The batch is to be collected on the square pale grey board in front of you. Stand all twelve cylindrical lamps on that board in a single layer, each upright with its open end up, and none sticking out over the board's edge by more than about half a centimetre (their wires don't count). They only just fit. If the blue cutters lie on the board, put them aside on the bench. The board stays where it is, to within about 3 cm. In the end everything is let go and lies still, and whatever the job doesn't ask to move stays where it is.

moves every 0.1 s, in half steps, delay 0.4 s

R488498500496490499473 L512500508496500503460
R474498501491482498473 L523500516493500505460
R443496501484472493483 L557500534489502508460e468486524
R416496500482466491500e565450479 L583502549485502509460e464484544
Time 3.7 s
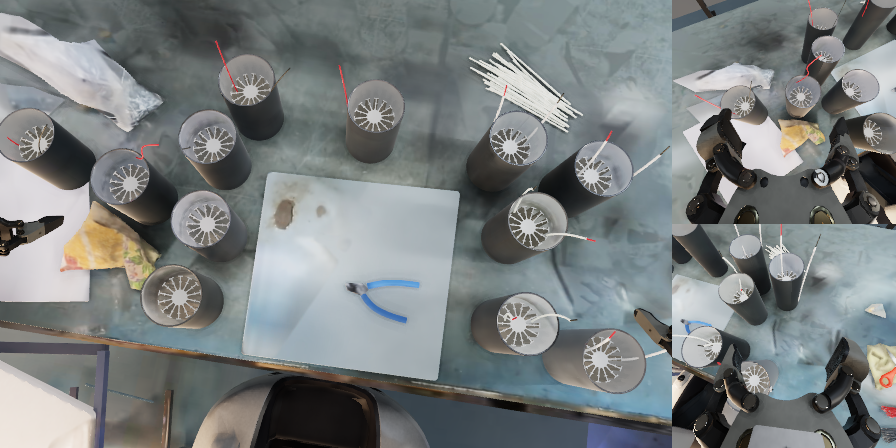C578 R615678265483555582598501520121e579663156 L396671303543556571585501447121e396659188

R390492501482460489500e574440484 L609504561484504511462
R375498497477456486500 L621504569484504511476
R367498499479452484500 L628502571484504511492
R368496501480450481500 L624506574482504512500e490474628
R368496503482450479500e599414573 L624506574482504512500e500464638
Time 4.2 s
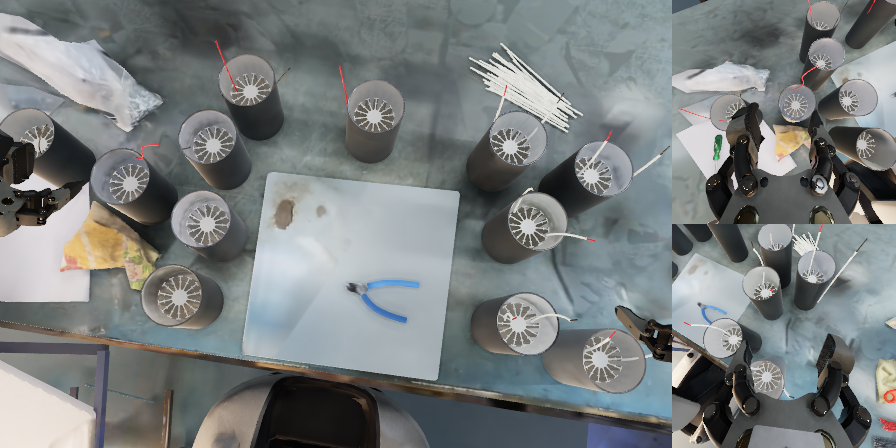C578 R602677266469563571592501539095e589657156 L407672310538565565586500449057e391657196

R370496502483450477500e602396599 L617510571480504514500
R375500497485450474500 L620516573480502514500
R378496501489450474500 L622520574480502512500e576462630
R371496508494454477500 L615530568481502510500e577452614
R356496515496454480500e455538659 L600538564482502512500
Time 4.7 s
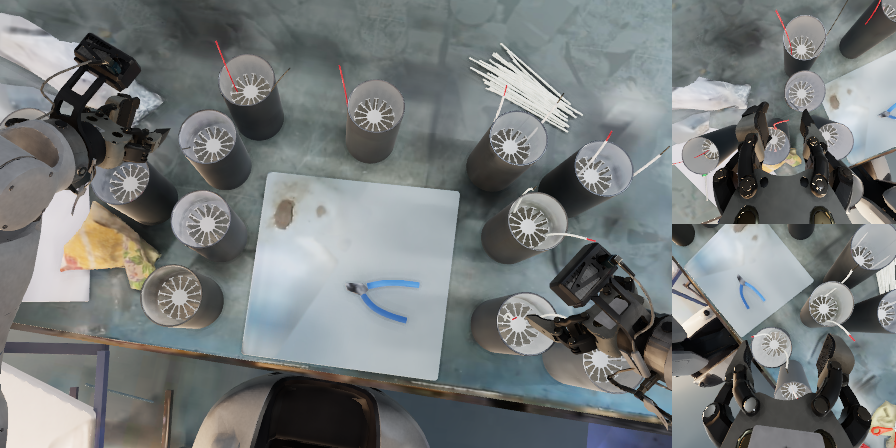C578 R569676267455579542569501572095e606644167 L437675328531579552586500449041e393654225

R368518515497460486500e460512634 L583542549484502511500
R402546510499466484500 L568536538485502509500
R434582504498478488500 L539526525487500509500e547458544
R453604501499484494500e472518526 L525516516489500506500e529460535
R478618494495492497500e490512500 L508506511495500505500
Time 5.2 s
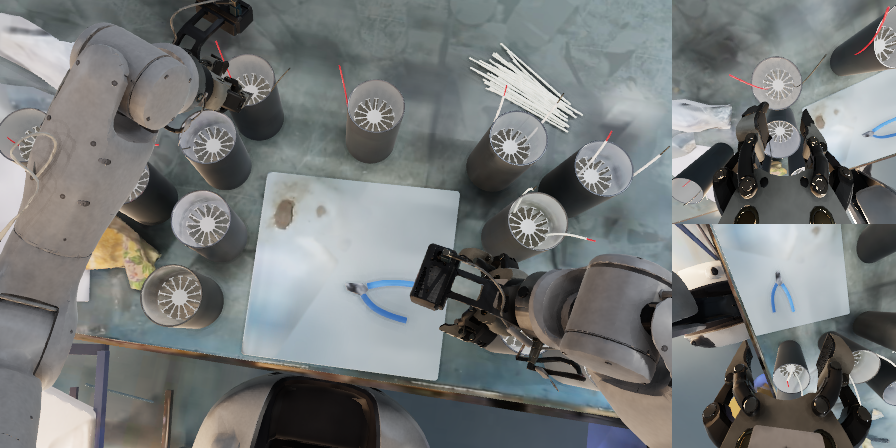C578 R537679267461591516536499593095e608644197 L463684344523590537586499449041e411646252

R497618494 L505502503
R501600496
R498584490
R497554494 Le485486507
R499536494 Le483484507
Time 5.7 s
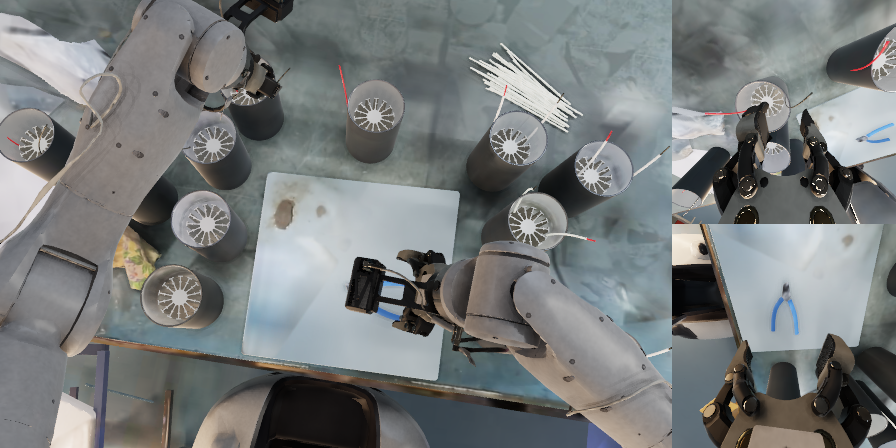C578 R525701270466594510521497598095e601648209 L471689349518594529586499449041e422638262

R498516498e502496502 L493500503
R499506496e504494501
hold
hold
hold
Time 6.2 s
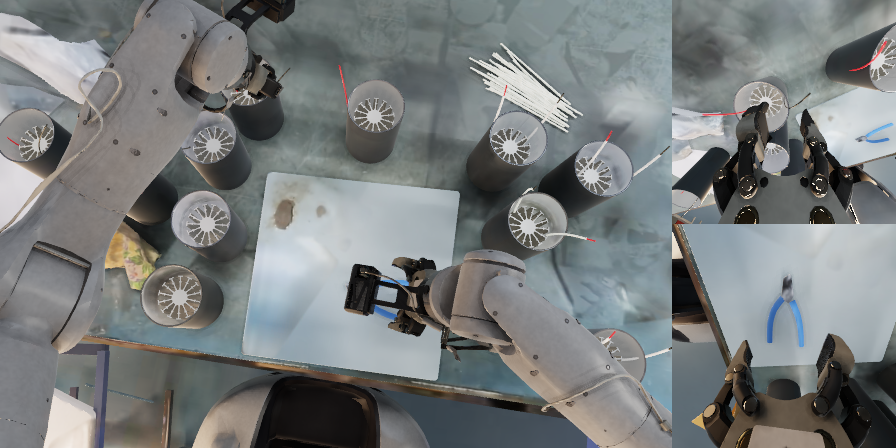C578 R525716269466594509521498598095e598651207 L471689349518594529586499448041e420637262

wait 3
R500516502
R500532502
R499550496
R497556493
R497546493
R497534493
